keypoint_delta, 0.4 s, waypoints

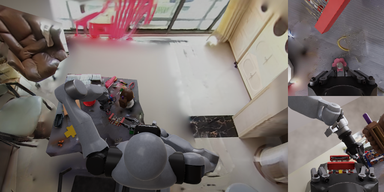R -144 1156 486, -93 -11 35, 24 52 82, 71. L -290 1262 610, -1 100 1, -89 -1 -45, 14. Camera 1291, 1 86 52, 100 -1 0

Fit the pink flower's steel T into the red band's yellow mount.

R499501499509497527497496488 L502499500514499504490499492
